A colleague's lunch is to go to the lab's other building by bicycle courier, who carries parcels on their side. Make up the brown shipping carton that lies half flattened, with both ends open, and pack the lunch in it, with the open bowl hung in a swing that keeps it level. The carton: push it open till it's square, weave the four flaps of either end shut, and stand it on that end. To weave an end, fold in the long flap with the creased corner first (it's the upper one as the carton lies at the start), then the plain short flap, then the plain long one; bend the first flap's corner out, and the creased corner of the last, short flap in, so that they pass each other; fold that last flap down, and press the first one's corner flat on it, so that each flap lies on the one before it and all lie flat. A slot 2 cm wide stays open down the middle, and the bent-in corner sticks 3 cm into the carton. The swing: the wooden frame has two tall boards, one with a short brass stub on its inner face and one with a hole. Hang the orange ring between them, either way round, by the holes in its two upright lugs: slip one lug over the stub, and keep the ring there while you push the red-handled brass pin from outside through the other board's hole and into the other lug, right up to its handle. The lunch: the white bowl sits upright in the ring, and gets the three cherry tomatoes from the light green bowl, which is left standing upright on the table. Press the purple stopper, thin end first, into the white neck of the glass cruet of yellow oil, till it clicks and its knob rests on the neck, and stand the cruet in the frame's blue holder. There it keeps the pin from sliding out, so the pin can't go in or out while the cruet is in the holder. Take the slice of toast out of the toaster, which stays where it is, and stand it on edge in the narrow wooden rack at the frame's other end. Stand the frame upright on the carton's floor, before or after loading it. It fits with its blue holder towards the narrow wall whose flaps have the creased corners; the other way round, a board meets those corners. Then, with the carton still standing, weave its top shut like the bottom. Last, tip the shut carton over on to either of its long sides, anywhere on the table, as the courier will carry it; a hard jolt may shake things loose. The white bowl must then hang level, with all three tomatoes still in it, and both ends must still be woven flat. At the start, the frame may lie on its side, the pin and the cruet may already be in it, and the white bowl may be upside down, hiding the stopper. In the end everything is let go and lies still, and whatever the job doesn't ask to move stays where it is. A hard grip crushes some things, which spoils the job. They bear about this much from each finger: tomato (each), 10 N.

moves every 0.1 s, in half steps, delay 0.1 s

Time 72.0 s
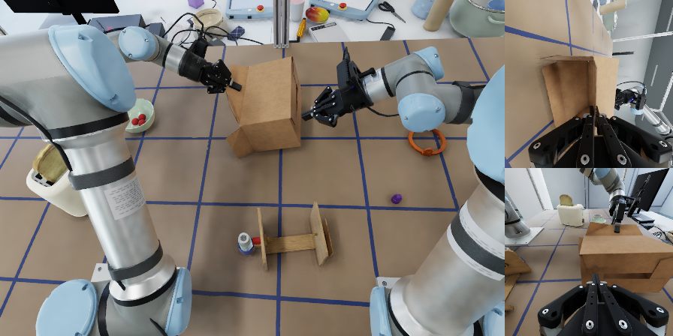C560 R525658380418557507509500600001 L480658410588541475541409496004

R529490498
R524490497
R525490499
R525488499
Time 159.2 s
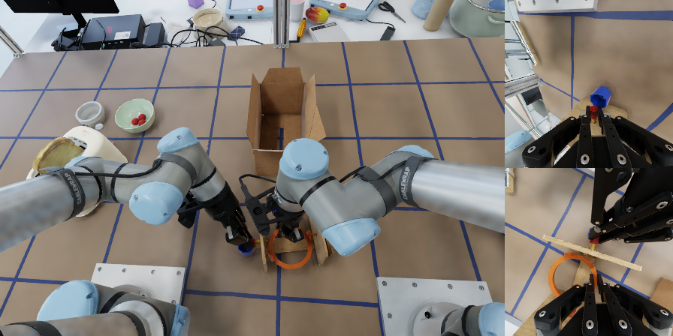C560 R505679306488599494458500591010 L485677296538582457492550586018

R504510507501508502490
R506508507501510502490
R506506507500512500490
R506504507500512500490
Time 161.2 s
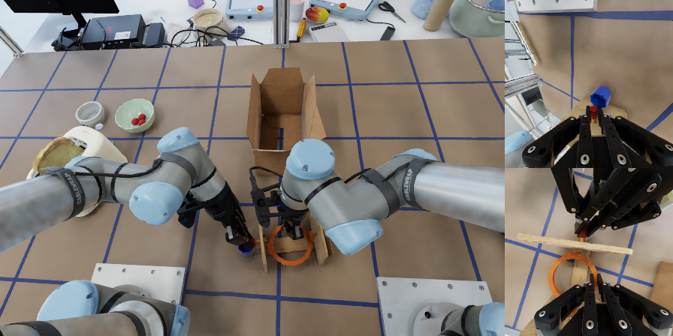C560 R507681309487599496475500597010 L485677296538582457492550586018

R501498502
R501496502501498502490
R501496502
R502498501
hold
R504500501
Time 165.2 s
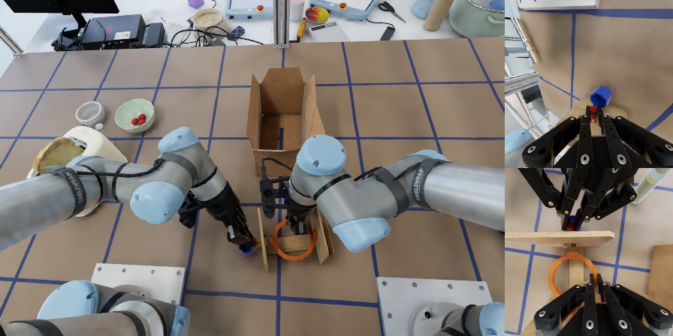C560 R511681312486599498489500599010 L486677297539581457490550586018

L509500502
L509500502
L507500502
L507500502
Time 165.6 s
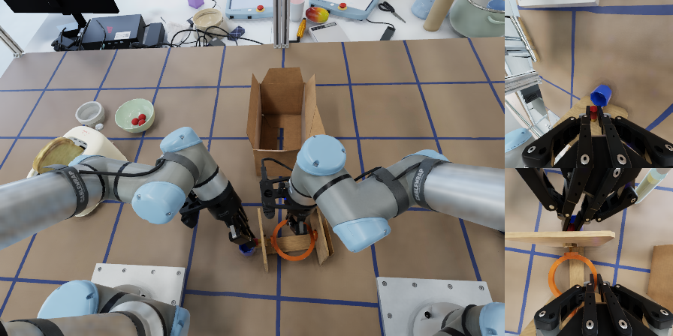C560 R511681312486599498489500599010 L487677297539581457490551586018

L507500502
L509500502
L509498502
L509498502
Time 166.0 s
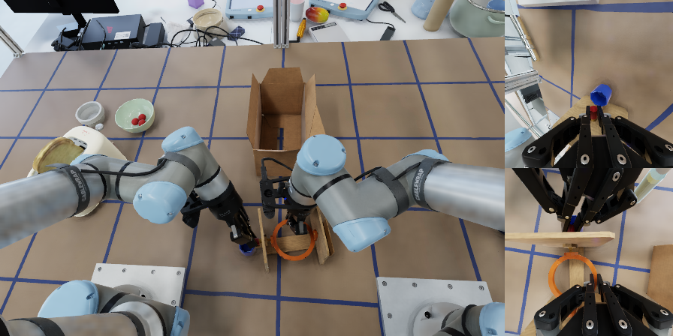C560 R511681312486599498489500599010 L488677297539581456490551586018

L507498502
L505498503
hold
hold
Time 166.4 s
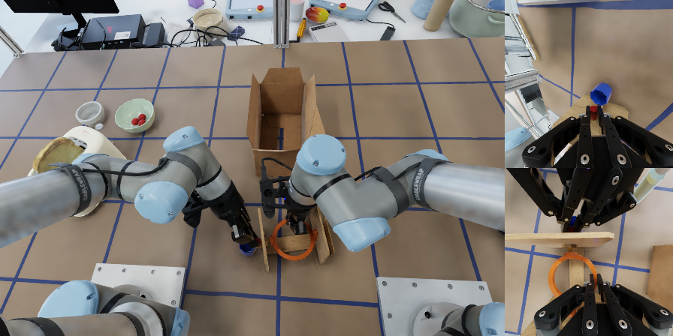C560 R511681312486599498489500599010 L489677297539581457490551586018

hold
R500502500500500500515
R500502500500500500515
R500502500500500500515
R502502499500500500515
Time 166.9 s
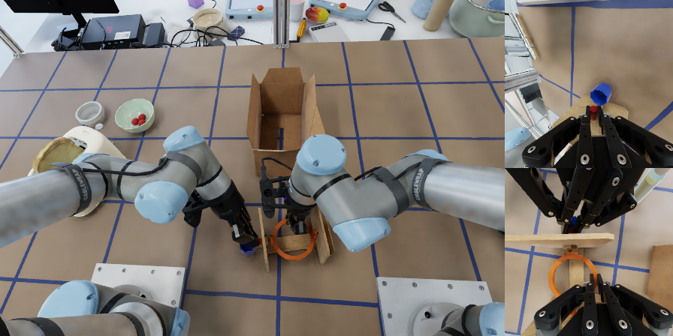C560 R511681312485599499489500599018 L489676297539581457490550586018

R502502499500500500507
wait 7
L502502499
hold
L504502501
L506500500
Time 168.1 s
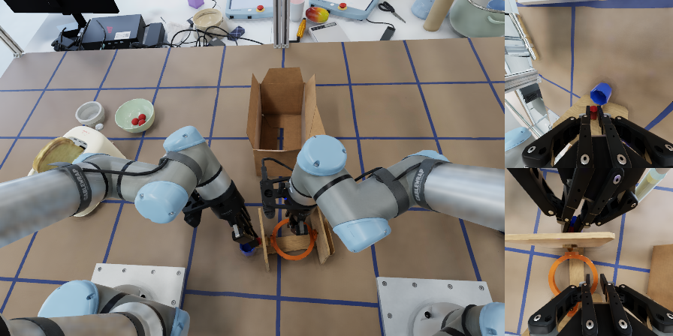C560 R511681312485599499489500599025 L489677297539581457490550586018

L509500502
L509500502
L509498502
L509498503
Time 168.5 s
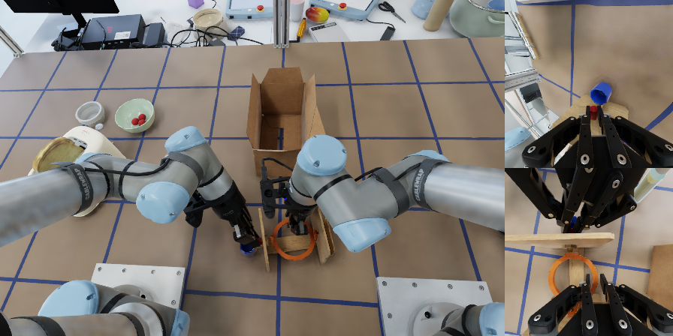C560 R511681312485599499489500599025 L490677297539581457490551586018

L507498502
L505498503
L503498503502500499515
L502498501502500499515
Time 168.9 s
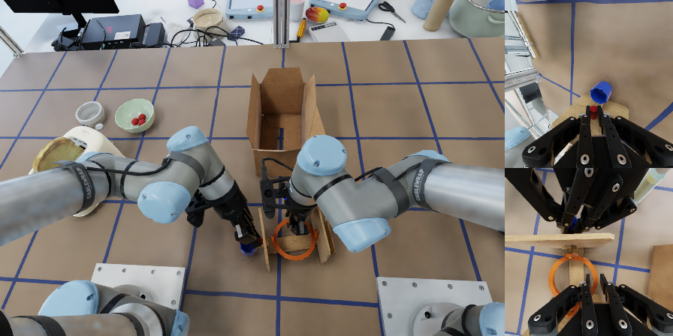C560 R511681312486599498489500599025 L490677297539581457490551586018

L502498501502500499515
L502500501500500500515
L500500500500500500514
hold
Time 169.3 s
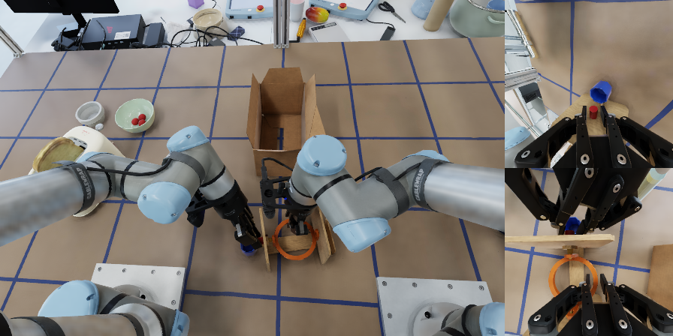C560 R511681312485599499489500599025 L491677297539581457490550586032

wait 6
R500488500 L497492505
R500476500 L494486508
R500464500 L491478511
R500458500 L489474514
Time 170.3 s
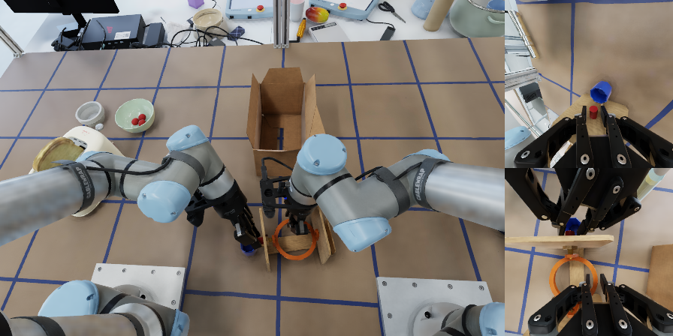C560 R511679312485599499489500599025 L490676298539581457490550586032

R499454502 L483474513
R499452504 L481474514
R499452504 L477474513
R500450506 L474474512
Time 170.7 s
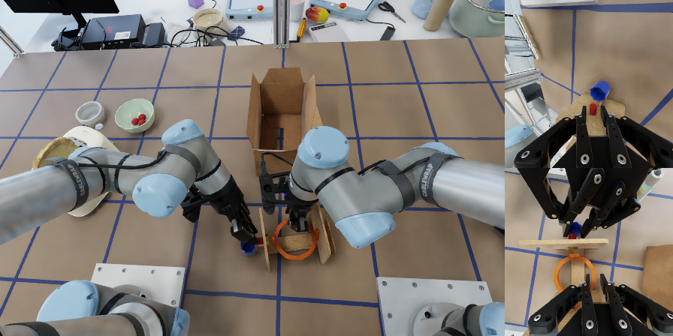C560 R511674312485599499489500599025 L488673299539581457490550586032

R500450506 L472476512
R500450506 L472476511
R500452506 L472476511
R500454506 L474478510
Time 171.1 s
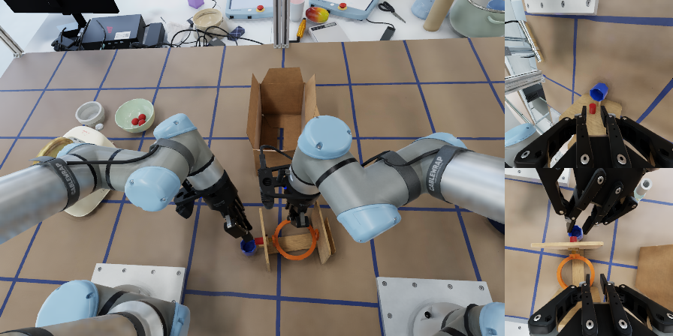C560 R511668313485599499489500599025 L485670301539581457490550586032

R500458506 L476478509
R502460506 L476480509
R502464506 L475482507
R501466504 L477484507
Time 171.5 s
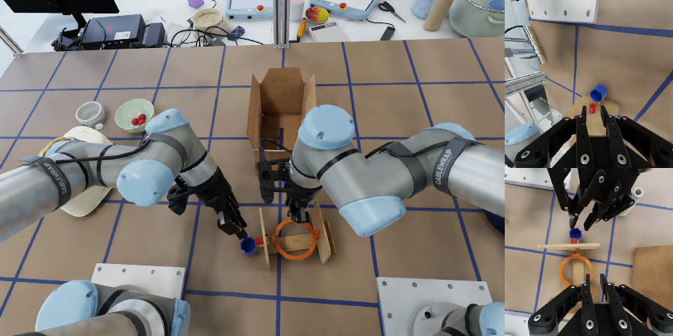C560 R511663314486599499489500599025 L482668302539581457490550586032

R501470504 L479484506
R499472504 L481486506
R499474504 L483486505
R499478504 L483488505
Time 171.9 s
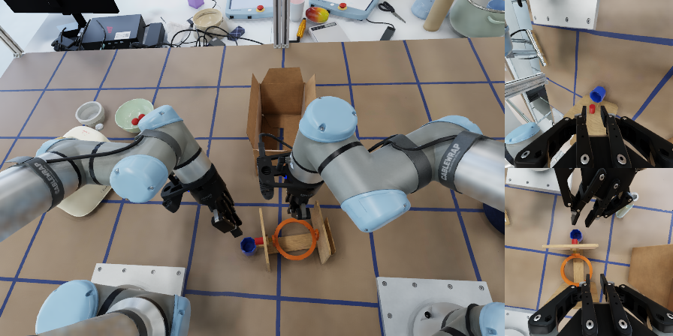C560 R511659314486599499489500599025 L479666302539581457490550586032

R501480504 L485490505
R501482504 L487490504
R501484502 L489492503
R501484502 L489492503
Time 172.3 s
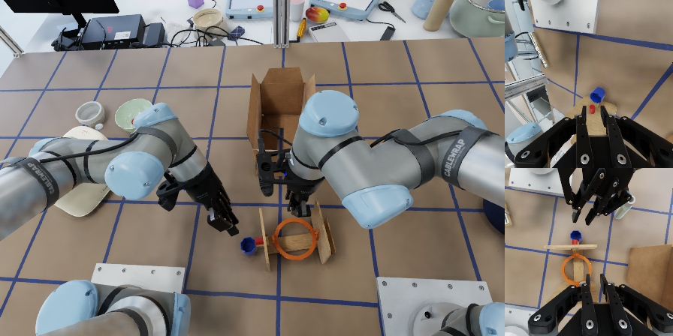C560 R511657314486599499489500599025 L477665303539581457490550586032

R501486502 L490492503
R501488502 L490494503
R501488502 L492494502
R501490502 L492494502
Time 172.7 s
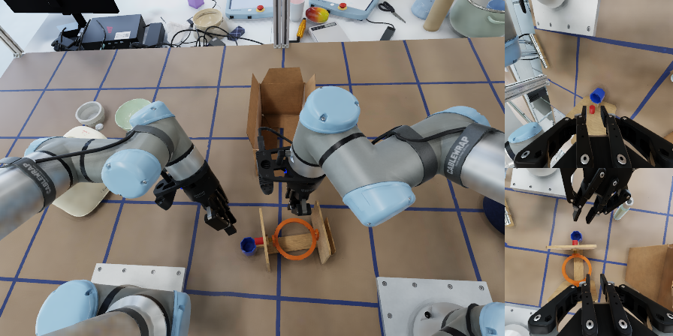C560 R511655315486599499489500599025 L476664303539581457490550586032

R501490502 L495494504
R501492502 L495494504
R501492502 L495494504
R501492502 L494496502
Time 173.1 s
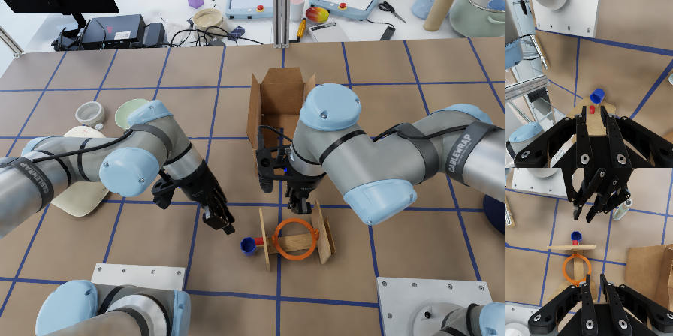C560 R511654315486599499489500599025 L475663303539581457490550586032

R501492502 L494496502
R501492502 L494496502
R501492502 L494496502
R501492502 L494494502
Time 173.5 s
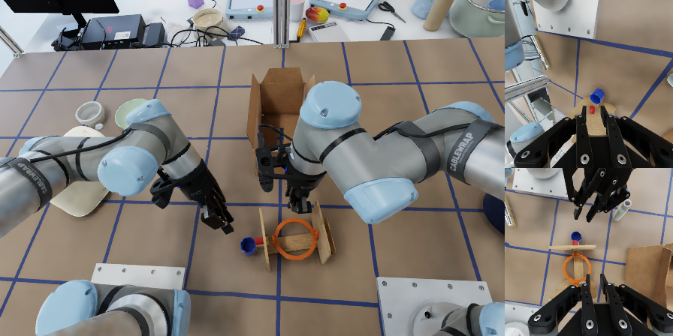C560 R511653315486599499489500599025 L475663303539581457490550586032

R501492502 L494496502
R501494502 L497496503
R501496502 L497498503
hold
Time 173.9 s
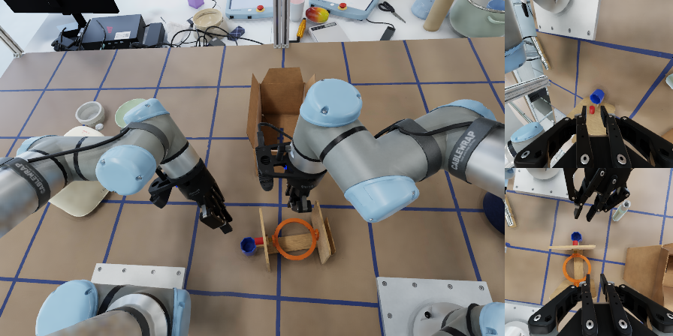C560 R511652315486599499489500599025 L474663303539581457490550586032

hold
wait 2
R504498501498496501514 L490494503502506499500
R509496503496492501514 L479490508504512499500
R514496504497490503514 L470486511506518498500
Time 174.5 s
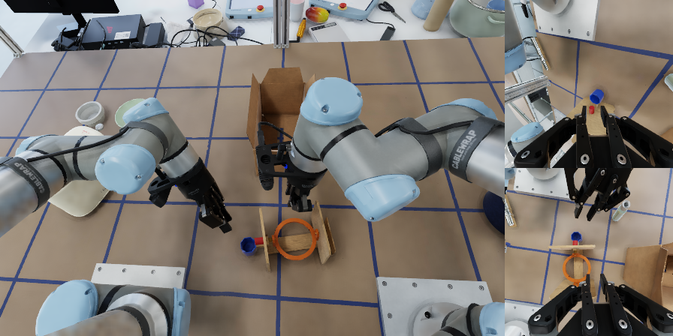C560 R511652315485599498489500599025 L473662304538581457491550586032

R518494505495488504514 L462484513507522496500
R521494506495488504500 L459482516507524496500
R516496506497490503500 L466486512507520496500
R523496506495488504500 L466486512508520498500
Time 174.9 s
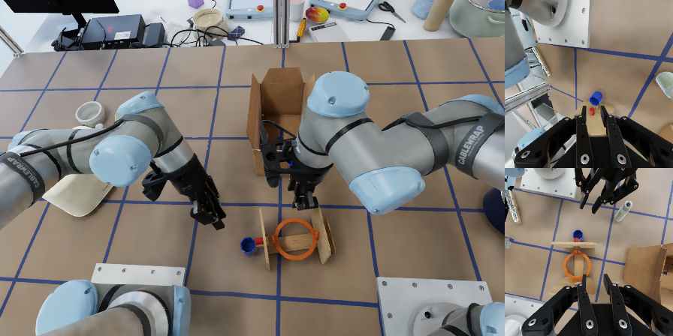C560 R514651316484599495484502599039 L469660306536582456500547588032

R529498508495484506500 L464486513508520498500
R536498510493482506500 L463484515508522498500
R541500511493478506500 L459484516508522498500
R543500512492478507500 L459482516507524496500
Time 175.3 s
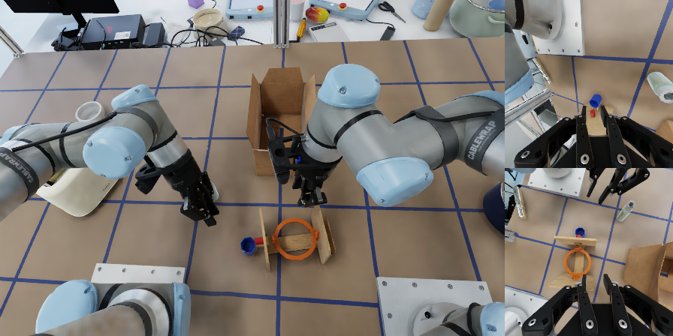C560 R517651317483598492477504597039 L465659307533583455508545589032

R536500510493482506500 L466486512505520496500
R536500510493482506500 L464486513505520496500
R537500512493482506500 L464486513506520498500
R539500511493480506500 L461484516508522498500
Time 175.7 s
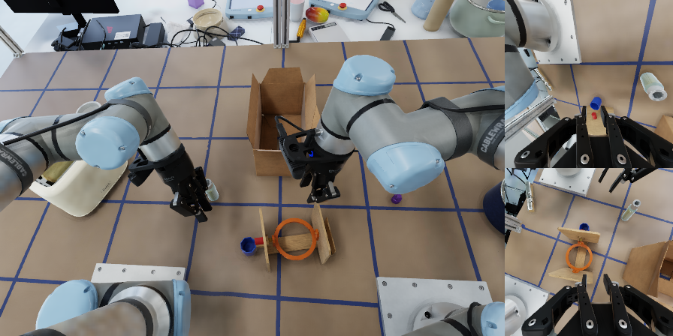C560 R522651318481597488469506595039 L460657309530584455517542589032

R541500513492478507500 L459484516508522498500
R544500514492478507500 L457482517508524498500
R536502510493482506500 L466486512506520498500
R536502510493482506500 L466486512505520496500
